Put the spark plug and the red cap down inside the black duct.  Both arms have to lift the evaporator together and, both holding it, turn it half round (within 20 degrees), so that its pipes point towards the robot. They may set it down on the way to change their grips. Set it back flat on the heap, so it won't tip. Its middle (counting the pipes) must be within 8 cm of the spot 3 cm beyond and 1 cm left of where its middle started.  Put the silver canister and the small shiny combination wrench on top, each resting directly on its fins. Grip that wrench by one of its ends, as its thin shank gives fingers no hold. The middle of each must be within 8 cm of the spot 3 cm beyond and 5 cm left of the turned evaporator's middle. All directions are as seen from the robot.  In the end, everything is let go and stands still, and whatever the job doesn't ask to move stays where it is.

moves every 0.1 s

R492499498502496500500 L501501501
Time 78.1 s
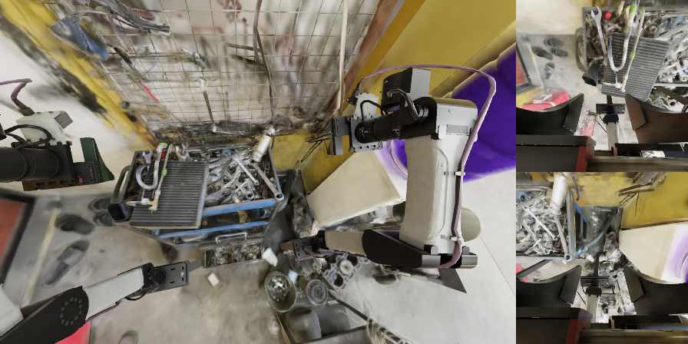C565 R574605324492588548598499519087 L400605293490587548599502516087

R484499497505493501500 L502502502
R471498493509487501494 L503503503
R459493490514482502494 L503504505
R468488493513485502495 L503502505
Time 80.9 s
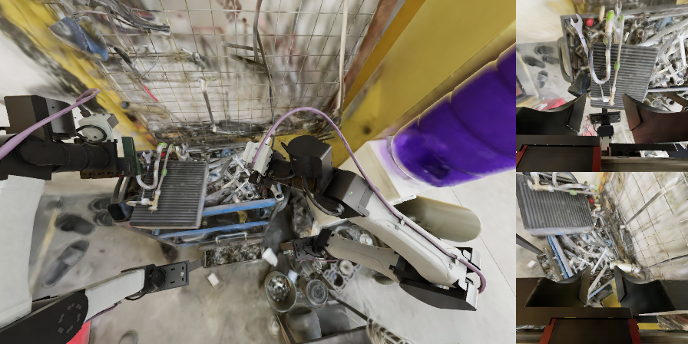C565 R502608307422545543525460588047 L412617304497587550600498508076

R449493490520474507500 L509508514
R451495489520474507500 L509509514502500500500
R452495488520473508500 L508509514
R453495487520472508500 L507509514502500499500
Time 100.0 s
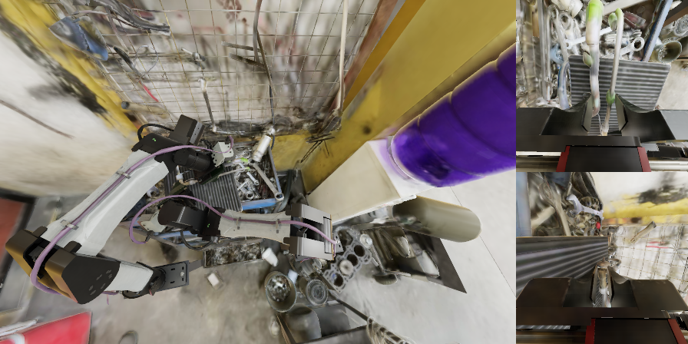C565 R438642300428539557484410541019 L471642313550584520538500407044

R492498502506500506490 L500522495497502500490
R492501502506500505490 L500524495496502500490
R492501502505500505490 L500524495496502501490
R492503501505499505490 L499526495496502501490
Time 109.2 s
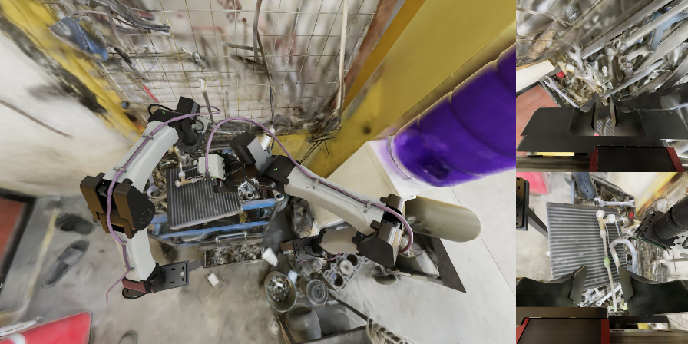C565 R473632305416555504488474596066 L440655344492593535592521467022

R524496505470491500500 L494541519507487502500
R524504506467491499500 L495544515506490502500
R524507503465490498500 L496534513505492501500
R525506501465489499500 L496520514506492501500
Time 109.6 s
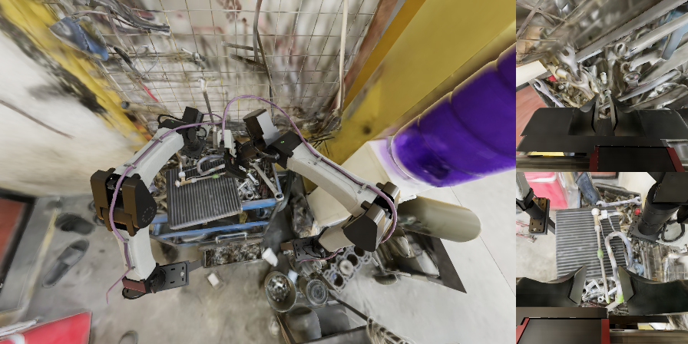C565 R480628314415551487485500599066 L440666345488593535593522471022

R526501501466489500500 L496509514506493500500
R527499500466489501500 L496507511505493500500
R527499498466489501500 L495508509504493501500
R525500495468490501500 L495508508504493501500
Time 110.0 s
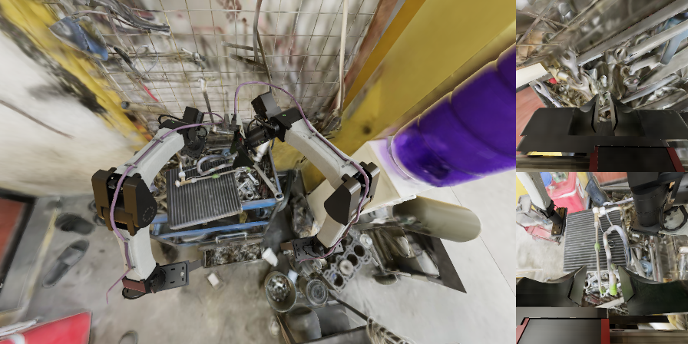C565 R486627322416545470478522595066 L440666347489592537593523472022

R523500491470492500500 L495508508504493501500
R521501487475494500500 L495508507503493501500
R518500487480495500500 L495508506503493501500
R516500488483496500500 L495508506503493501500
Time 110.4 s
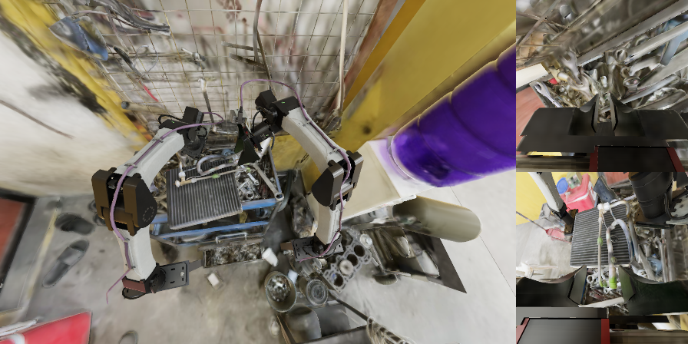C565 R490628324418540460473534590066 L440666347489592537593523472022

R514500492485498501500 L495508506503493501500
R513502493485499500500 L495508506503493501500
R513502495485499500500 L495508506503493501500
R511501496486499501500 L496508505502494501500
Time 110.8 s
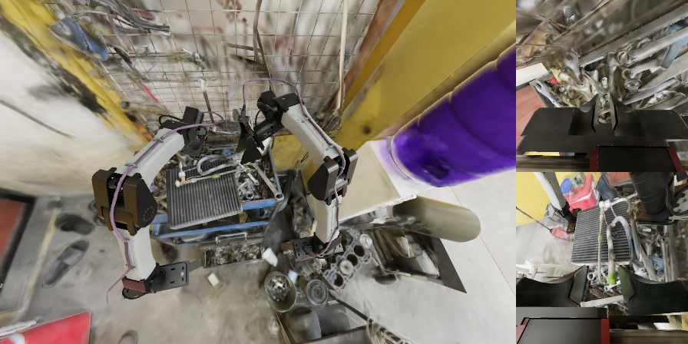C565 R492629326418539458472537589066 L439667348487591539594524475022

R510501494486500501500 L496507503501496500500
R509500491486500500500 L497505502
R507498490487500500500 L498502501
R505498491488500500500 L498502501
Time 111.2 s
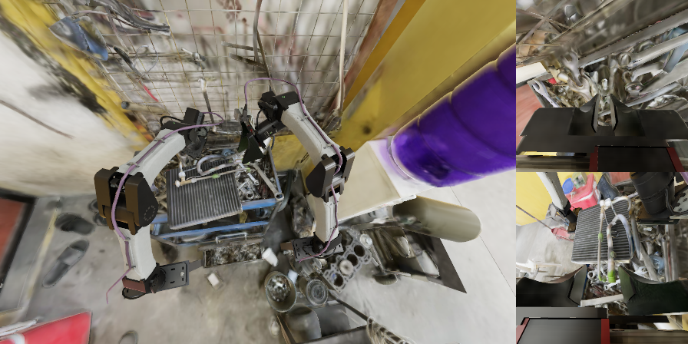C565 R493629326419539456471538588066 L439668348486591539594524477022

R505499491488501500500 L497502501
R505500491488501500500 L497502501
R505500491488501500500 L497501501
R505500491488501500500 L497501500
R505500491488501500500 L497501500
R505500491488501500500 L497501500
R505500491488501500500 L497501500
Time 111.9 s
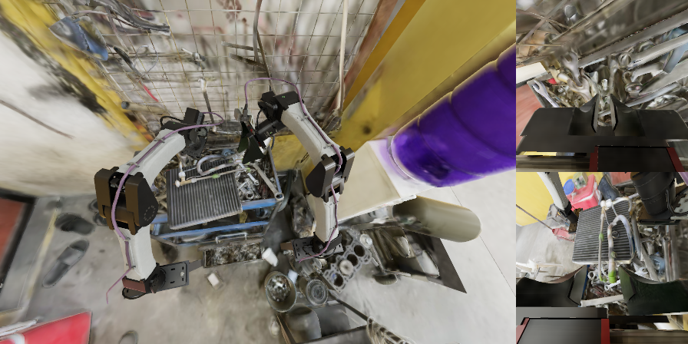C565 R493628326419538456470538588066 L439668349486591539594524477022

R505501492488501500500 L497501501
R504502493490501499500 L498501501
R503504494492500498500
R502503494494500498500
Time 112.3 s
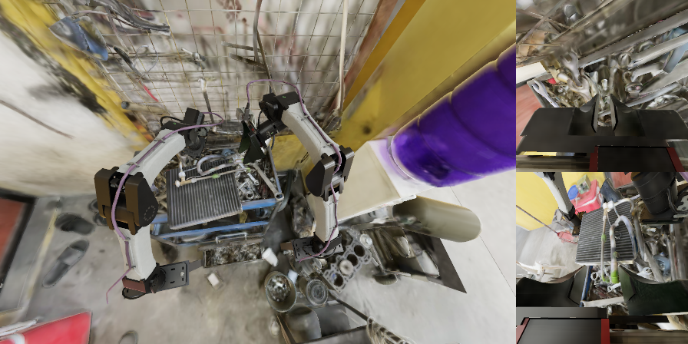C565 R493628325418534455471543586066 L439668348486591539594524477022

R502503495495500498500
R502502496495500498500
R502502496496500498500
R502502496496500498500
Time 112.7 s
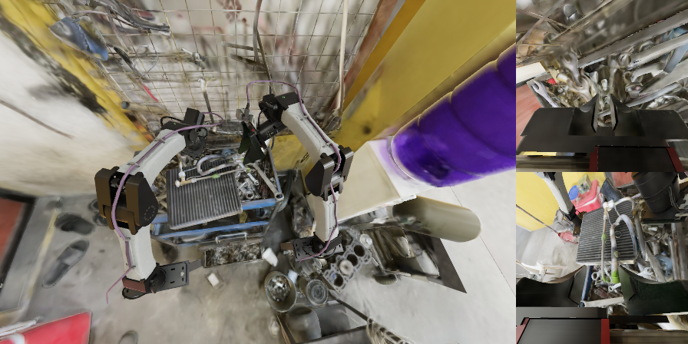C565 R494628325418534454471544585066 L439669348486591539594524477022

R502501496496500499500
R502501496496500499500
R502501496496500499500
R502501496496500498500
R502502496496500498500
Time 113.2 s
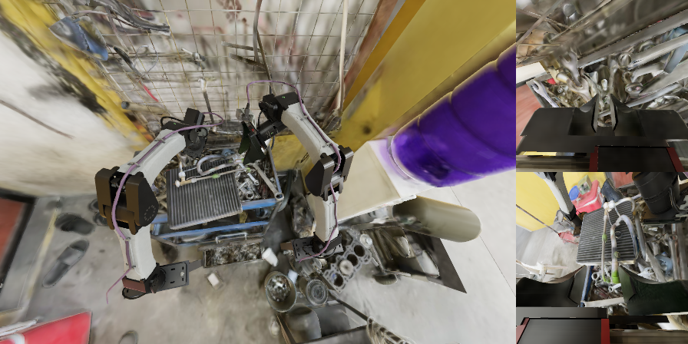C565 R494628325418534454470544585066 L439669348486591539594524477022

R502502496496500498500
R502502497497500499500
R502502497497500499500
R502502497497500499500
R502502497497500498500
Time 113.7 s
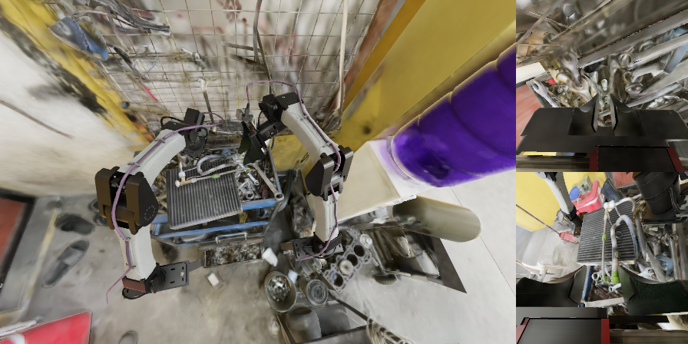C565 R494628324418534454470544585066 L439669348486591539594524477022

R502502497497500498500
R502502497497500498500
R502502497497500498500
R502502497497500498500
R502502497497500498500
R502502497497500498500
R502501497497500498500
R502500497497500499500
R502499497
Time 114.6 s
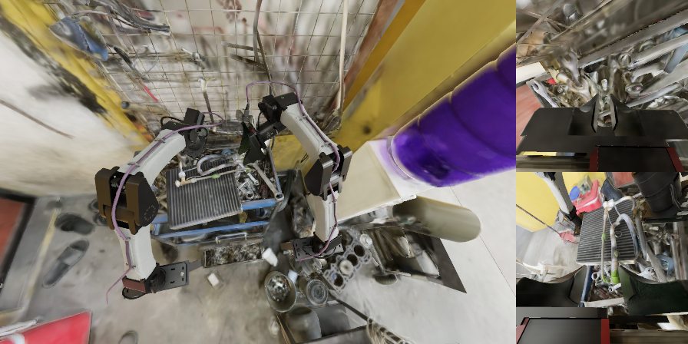C565 R493629325418534453470545584066 L439669348486591539594524477022

R502498496
R502497496
R502497496
R502497496
R502497496
R502497496
R502497496
R502497496
R502497496
R502497496
R502498496
R502498496
R503498496
R503498496
R503498496
R502498496498500498500
R502498495497500498500
R502498495497500498500
R502498495497500498500
R502498496497500498500
R502498495497500498500
R502498495497500498500
R502498495497500498500
R502498495497500498500
R502498495497500498500
R502498496497500498500
R502498495497500498500
R502498495497500498500
R502498496497500498500
R502498496497500498500
R502498496497500498500
R502498495497500498500
R502498495497500498500
R502499495497500498500
R502499495497500498500
R502499495497500498500 L499505501
R502499495497500498500 L499511502
R502499495497500498500 L498515502
R502498495497500498500 L497520501
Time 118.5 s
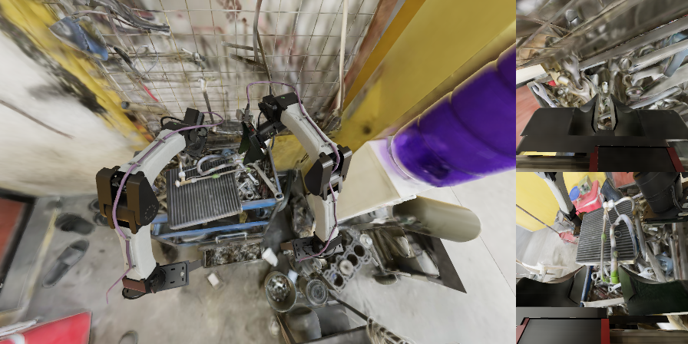C565 R493629325418533454470544585066 L439669350486590540595524478022

R502499495497500498500 L497522498
R502499495497500498500 L497523496
R502499495497500498500 L497523496
R502499496497500498500 L497522496
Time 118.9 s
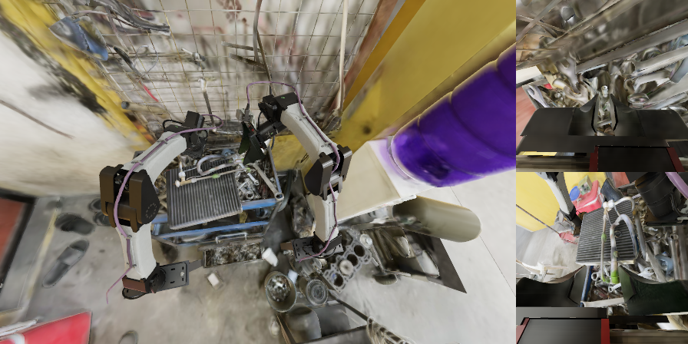C565 R493629325418533454470544585066 L438674351486590540595524479022

R502499496497500498500 L497521496
R502499495 L497521495
R502499495 L498519495
R502499496 L498518495
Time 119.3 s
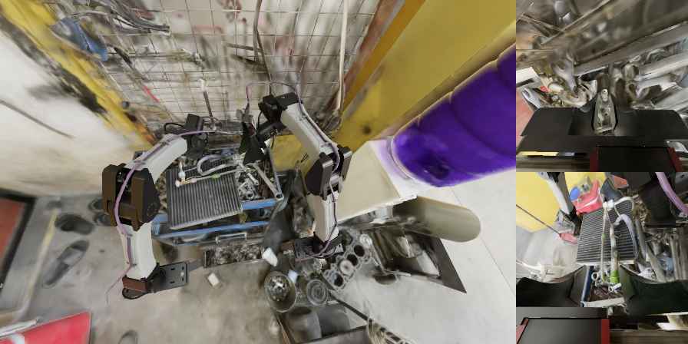C565 R493629325418533454470545584066 L438677351486590541595524479022

R502499496 L498518495
R502499496 L498518494
R502499496 L498516493497501501500
R502499496 L499513493497501501500
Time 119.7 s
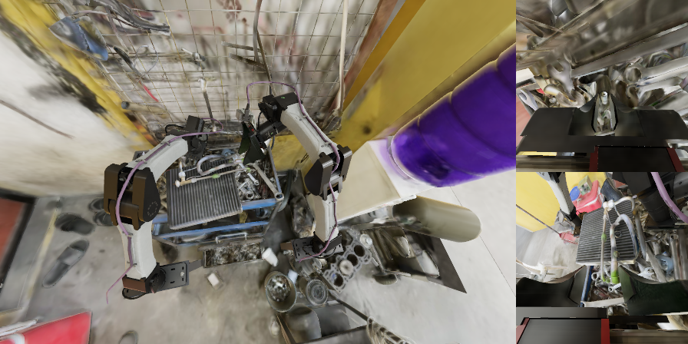C565 R493629325418533454470545584066 L438679351486590541595524480022

R502499496 L499511493497501501500
R502499495 L499510493497501501500
R502499495497500498500 L499510493497501501500
R503499496497500498500 L499510493497501501500
R503499496 L499510493497501501500
R503499496 L499510493497501501500
R503500495497500498500 L499509493497501501500
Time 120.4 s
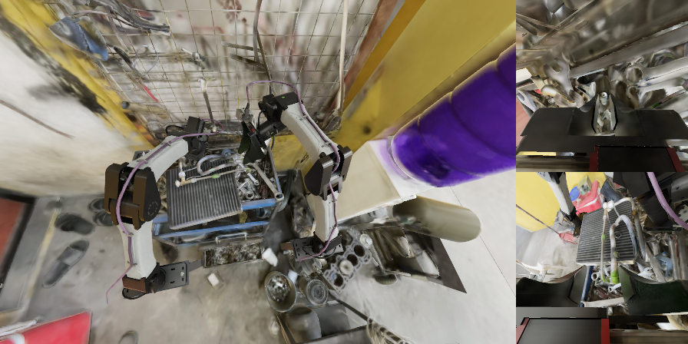C565 R493629325418533454470544585066 L437680351486590540595524480022

R503500495497500498500 L499506495
R503500495497500498500 L500504496
R503500495497500498500 L500504496
R503500495497500498500 L500504496
R503500495497500498500 L500505496
R503500495497500498500 L500504496
R503500495497500498500 L500504496
R503500495497500498500 L500504496
R503500495497500498500 L500504496
R503500495497500498500 L500504496
R502500495497500498500 L500504496
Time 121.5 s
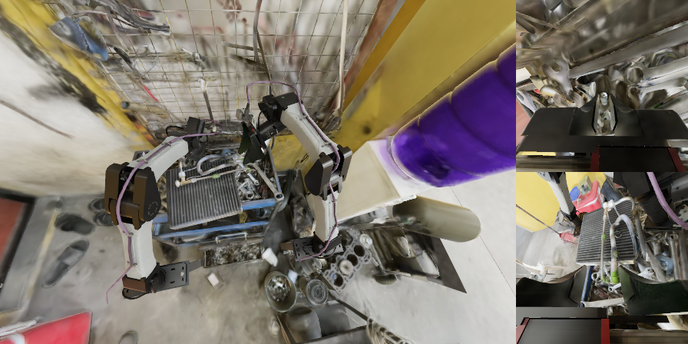C565 R493629325418533454471545584066 L437681351486590540595524480021

R502500496 L500504496
R502499496 L500504496
R502499496 L500504496
R502499496 L500504496
R502499496 L500503496
R502498496 L500503496
R502498496 L500503496
R502498496 L500504494
R502498496 L499505493
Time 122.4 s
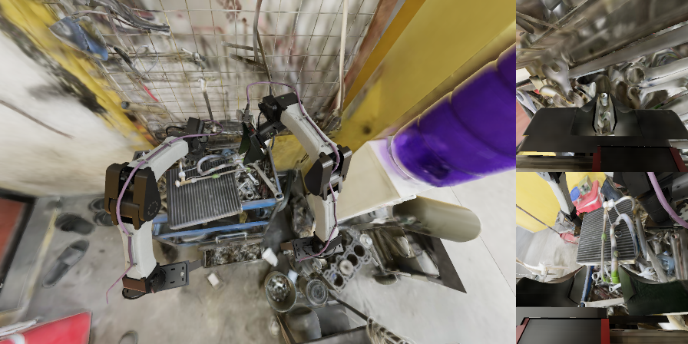C565 R494629325418533454471545584066 L437681351485590541595524480020

R502498496 L499505493498501500496
R502498497 L500503493
R502498497 L500503492
R502498497 L499503492
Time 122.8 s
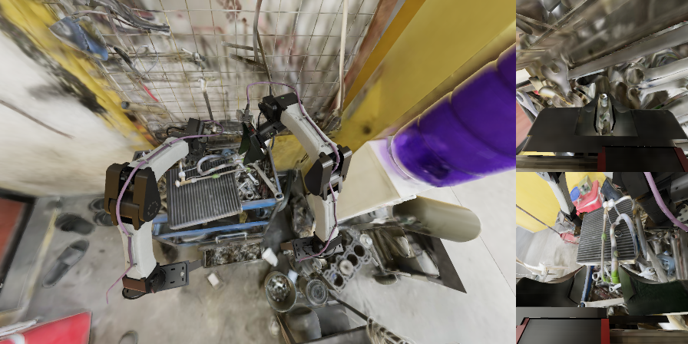C565 R494629325418533454471546584066 L437682351486590541595525479017

R502498496 L499503492
R502498496 L499503492
R502498497 L499503492497500500495
R502498497 L499503492497500500495
R502498497 L499503492
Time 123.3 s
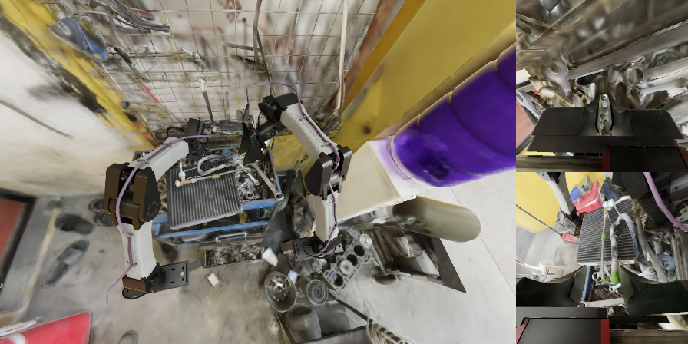C565 R494629325418533453471546584066 L437682351486590541595525479014

R502498497 L499502492
R502498497 L499502492
R502498497 L499503492
R502498497 L499502492497500500487
R502498496 L499502492497500500487
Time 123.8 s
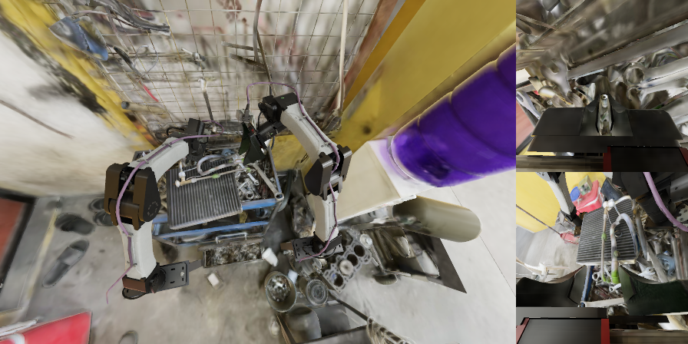C565 R494629325418533453471546584066 L437682351486590541595525479013

R502498496 L499503492497500500488
R502498497 L499502493497500500488
R502498497 L499502493497500500488
R502498497 L499502493
R502498496 L499502493
R502498496 L499502493
R502498496 L499502493
R502498496 L499502493
R502498496 L499502493
R502498496 L499502493
R502498496 L499502493
R502498497 L499502493
R502498496 L499502493
R502497496 L499502493
R502497496 L499502493
R502497496 L499502493
R502498496 L499502493
R502497496 L499502493
R502498496 L499502493
R501498496 L499502493
R502498497 L499502493
R502498497 L499502493
R502497497 L499502493
R502498496 L499502493
R502497496 L499502493
R502498497 L499502493
R502498497 L499502493
R502497496 L499502493
R502498496 L499498494
R502498496 L500493496
R502498496 L500488497
R502497497 L500483499
R501497496 L501479501
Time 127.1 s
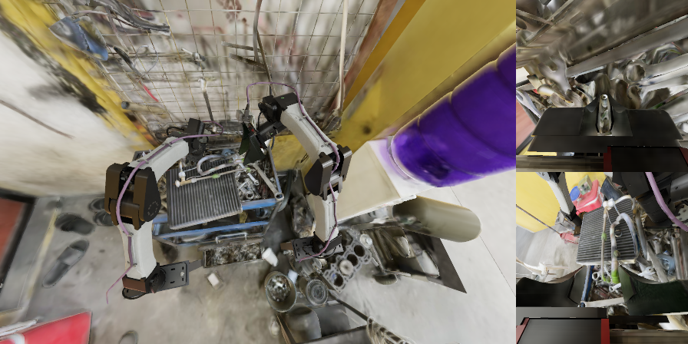C565 R494629325418534453471546584066 L437682350485591539594525478013

R502498496 L502474505
R502498497 L502470507
R502498497 L503468509503500499490
R502498497 L503466509503500499490
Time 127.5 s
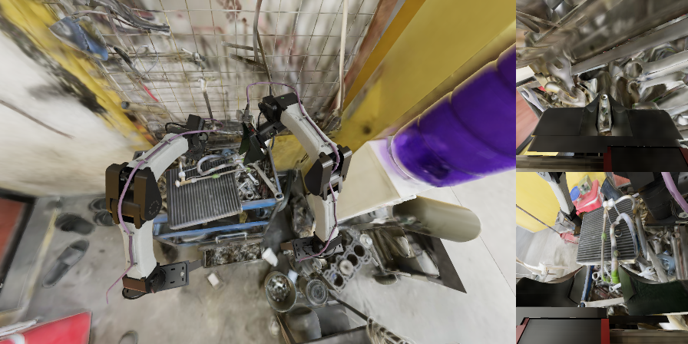C565 R494629325418534453471546584066 L437678350485592537594525477013

R502498497 L502464508503500499490
R502498496 L501450507503500499490
R501498496 L499438505503500499490
R502498496 L494426494504501497490
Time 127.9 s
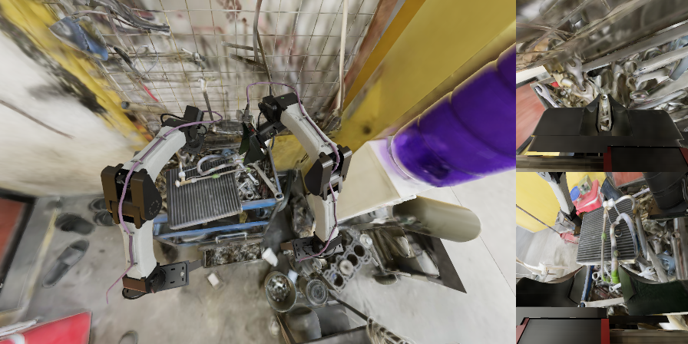C565 R494629325418534453471546584066 L437668352485591538594525477013

R502498497 L489422482504501496490
R502498497 L480425461504503493490
R502498497 L484430468507503493490
R502498497 L483428463511505491490
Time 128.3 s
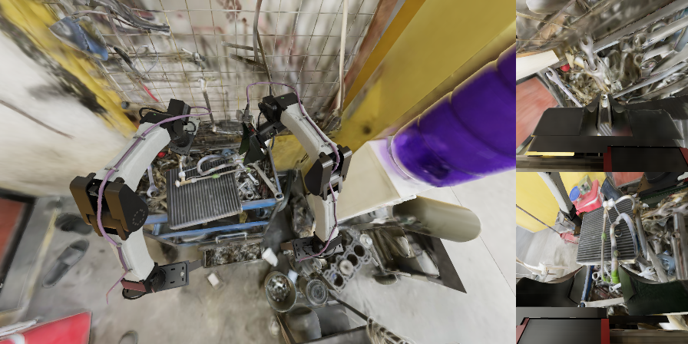C565 R494629325418534453471546584066 L431655342487593535594523476013

R502497497 L487437469512506490490
R502498496 L487446466511507490490
R502498496 L487446472514506489490
R501498496 L493453484514505491490
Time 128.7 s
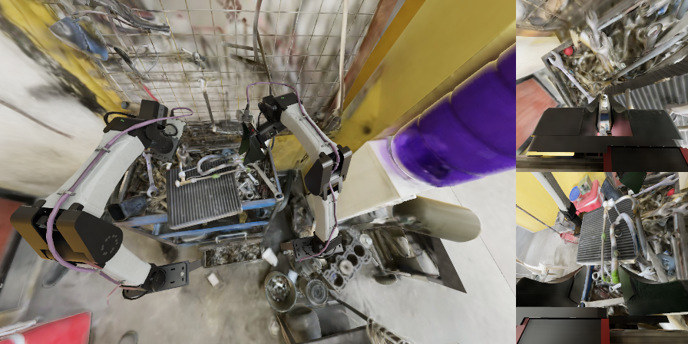C565 R494629325418534453471546584066 L425647330493593536595517473013

R502498497 L492455485514506491490
R502498497 L489457483515506491490
R502497497 L483458475514507491490
R502498497 L488458483514506492490
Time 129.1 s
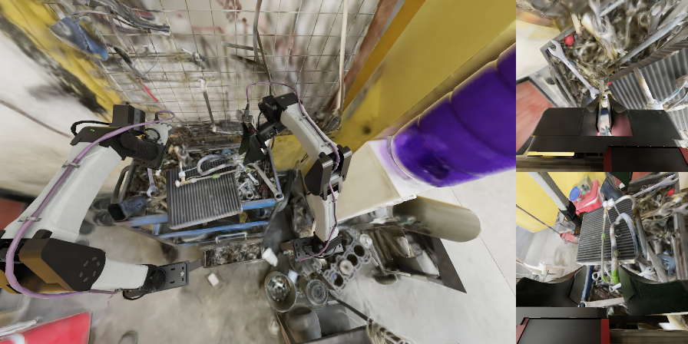C565 R494629325418534453471546584066 L419643322500592538595512471013

R502498496 L488458485515506492490
R502498496 L486465482514507492490
R501498496 L480469474513507492490
R501498497 L485468481513506494490
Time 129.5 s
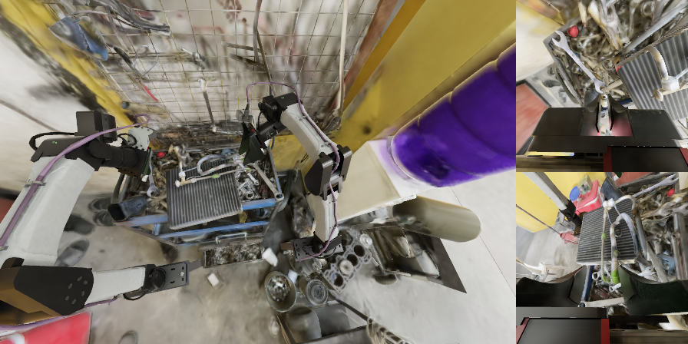C565 R494629325418534454471546584066 L411640314506590542595508471013

R502498497 L486468483514508494490
R502498497 L485471480513509494490
R502498497 L479475474512508493490
R501498496 L485474479511507495490
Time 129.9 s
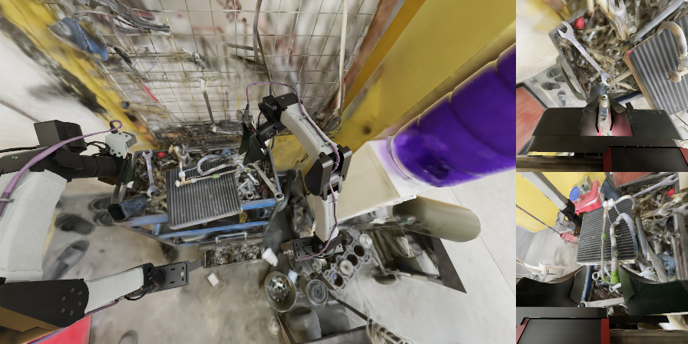C565 R494629325418534453471546584066 L400638306511588547595504469013

R501498496 L489474479512509495490
R502498497 L488475478512509494490
R502498497 L483476472512509494490
R502498497 L488475478511508495490
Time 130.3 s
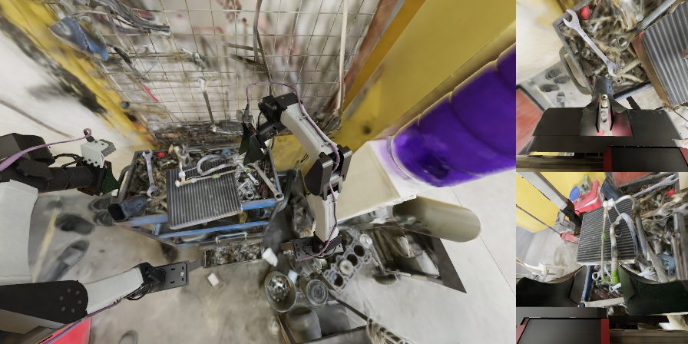C565 R494629325418534454471546584066 L390637299516585550595501468013

R501497497 L494477477511509496490
R502498497 L494478475511509496490
R502498497 L489479470511508495490
R502498497 L494480476511507497490
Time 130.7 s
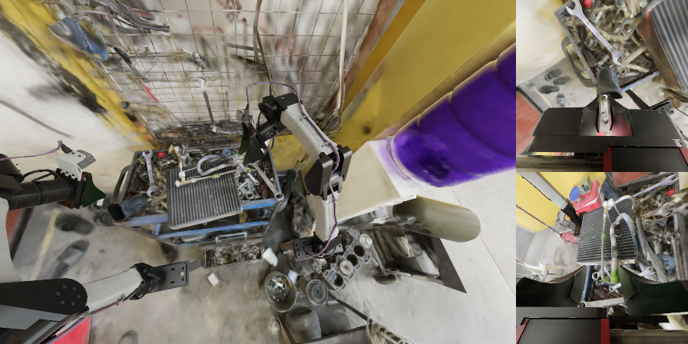C565 R494629325418534453471546584066 L382637290520583552594499465013

R501498496 L502484475510508497490
R501498496 L506489472509508498490
R502498497 L506493465508506498490
R502498497 L506489472508505499490
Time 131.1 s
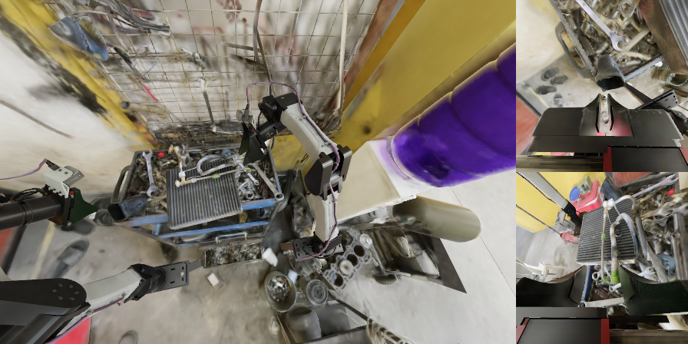C565 R494629325418534454471546584066 L379641280525582552593496463013

R502498497 L510489480509505500490
R502498497 L513491486510505501490
R502498497 L514494486509503500490
R502498497 L512491490509502501490
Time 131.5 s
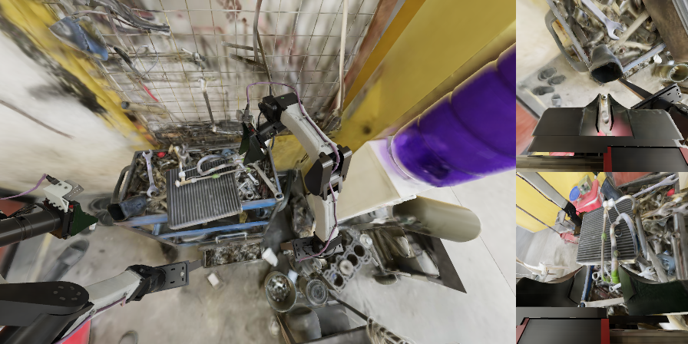C565 R494629325418534453471546584066 L380645273527581552592495460013

R501498496 L511488500509502502490
R501498496 L511487506509502502490
R502498497 L510487510509501502490
R502498497 L508487512509500503490
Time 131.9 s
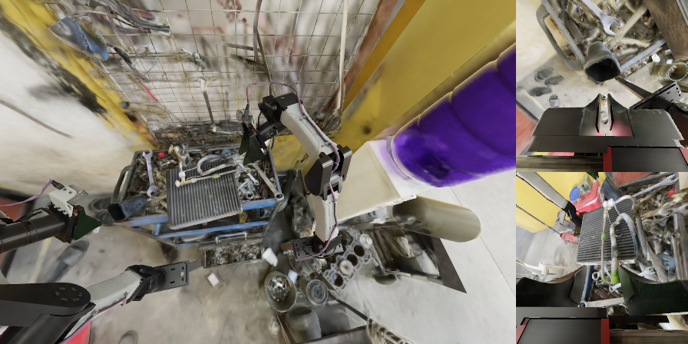C565 R494629325418534453471546584066 L381648271529581551591494459013

R502498497 L507487514509500503490
R502498497 L507486515509500503490
R502498497 L506485514509499503490
R502498497 L505483512509499503490
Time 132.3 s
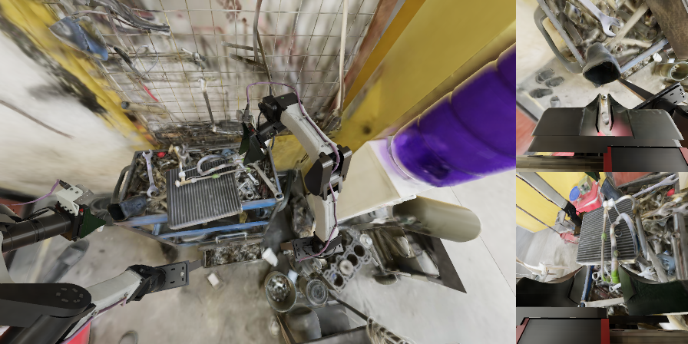C565 R494629325418534454471546584066 L382650272529581551590495458013

R502498497 L505481511509498502490
R501498496 L505480511509499502490
R501498496 L505479510509499502490
R501498497 L506479510508499502490
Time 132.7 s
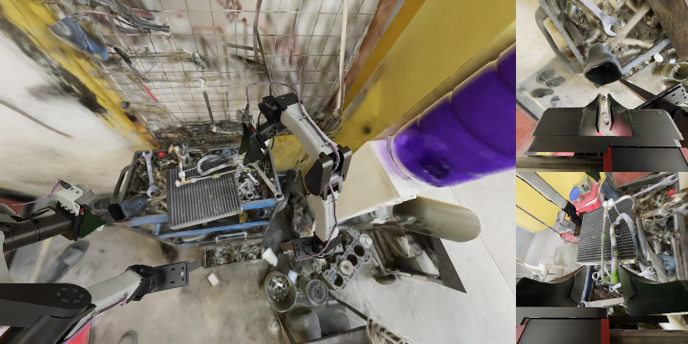C565 R494629325418534453471546584066 L382650273528581551591495458013

R502498497 L506479510508499502490
R502498497 L506479510508499502490
R502498497 L505479509508499502490
R502498497 L505479509508499502490
R502498497 L505479509508499502490
R501498496 L505479509508499502490
R501498496 L505479509508499502490
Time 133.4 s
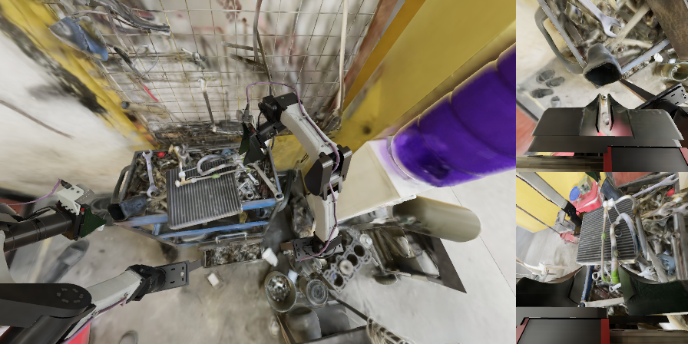C565 R494629325418534454471546584066 L382650273528581552591495458013

R502498497 L505479509508499502490
R502498497 L505481508508499501490
R502498497 L503486506506499501490
R502498497 L501492504503499500490
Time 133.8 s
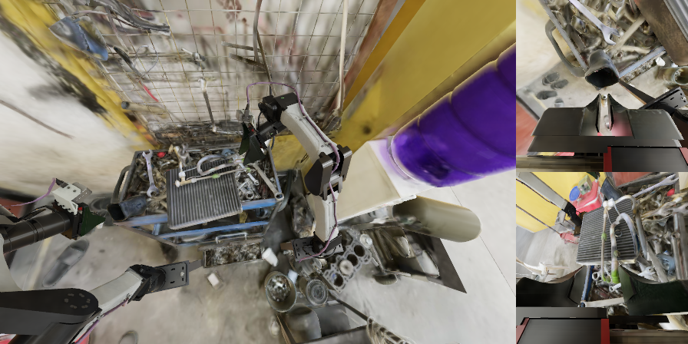C565 R494629325418534454471546584066 L383647274527578556591499458013

R502498497 L500495503
R502498497 L499495503
R501498496 L499495503
R501498496 L499496502
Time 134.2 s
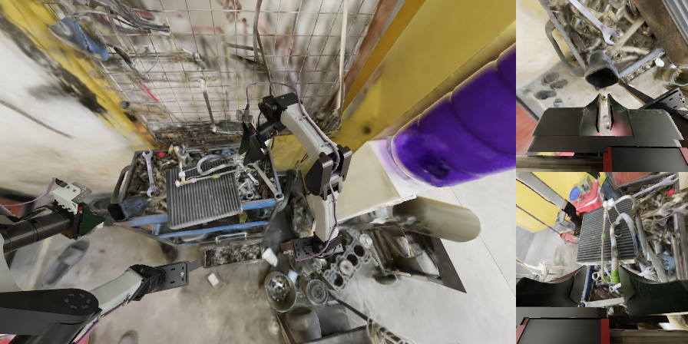C565 R494629325418534454471546584066 L383646274527578556591499459013

R501498497 L499495502
R502498497 L499495502
R502498497 L499495502
R502498497 L499495502
R502498497 L499495502
R502498497 L500498507502499501490
R501498497 L502501511501497500490
R501498496 L503504515501496501490
R502498497 L503508515501495500490
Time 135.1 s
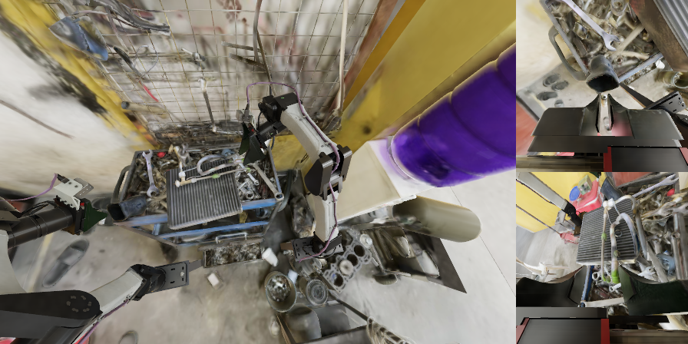C565 R494629325418534454471546584066 L385645278526577558592500460013

R502498497 L502513513500495500490
R502498497 L501516511499495500490
R502498497 L500517510499497500490
R501498496 L498516508499497501490
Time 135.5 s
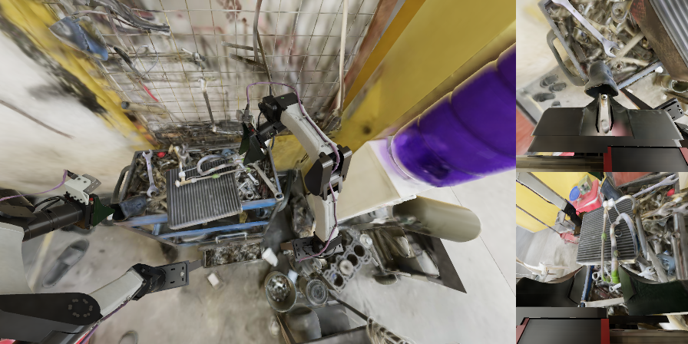C565 R494629325418534454471546584066 L387648282526577559592498462013

R501498496 L497515506499498502490
R502498497 L497513503
R502498497 L497514503
R502498497 L497514503498498502490
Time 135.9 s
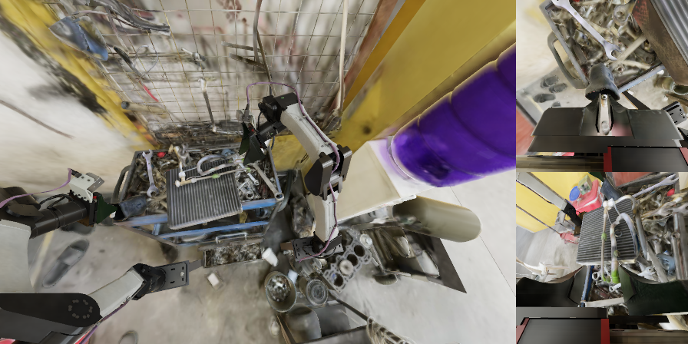C565 R494629325418534454471546584066 L387650284525576560593499462013

R502498497 L498516503498498501490
R502498497 L497516502497498501490
R501498496 L496514500497498502490
R501498497 L496512499497499502490
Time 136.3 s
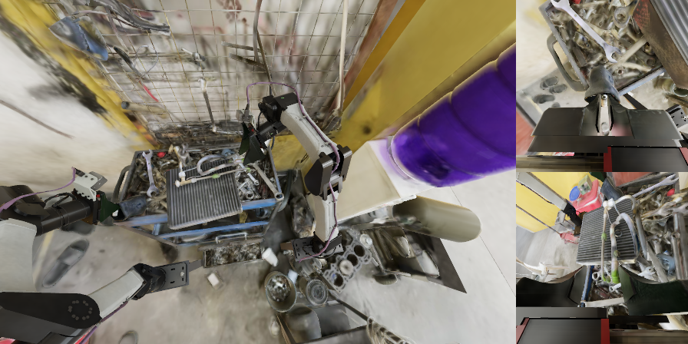C565 R494629325418534454471546584066 L388651285525576560593499463013

R502498497 L496512497497499502490
R502498497 L495512497497499502490
R502498497 L495512497497499502490
R502498497 L495511497497499502490
R502498497 L495511497497499502490
R501498497 L495511497497499502490
R501498496 L495511497497499502490
R501498496 L495511497497499502490
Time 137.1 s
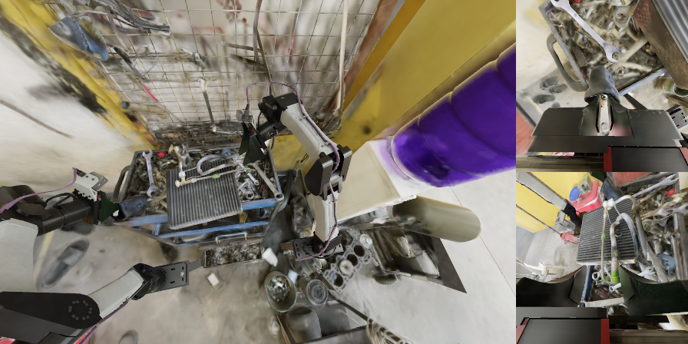C565 R494629325418534454471546584066 L388652285525576560593499463013

R502498497 L496510497497499502490
R502498497 L496508498497499501490
R502498497 L497505499
R501498497 L498504499
